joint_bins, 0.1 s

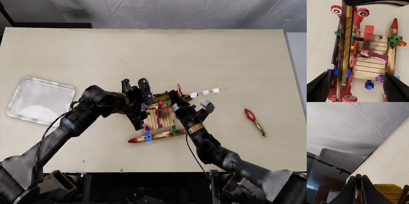R joints 48 78 -21 28 -48 46, 292 -82 229, 88 46 -10, 15 -47 -87, 6. L joints -41 85 -71 -14 51 39, 255 21 226, 25 -46 -85, -95 -30 -12, 59. Camera 7 2 933, 34 -2 -94, 0 -100 2

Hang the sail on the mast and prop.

128 128 128 128 129 128 0 128 128 128 128 128 128 157
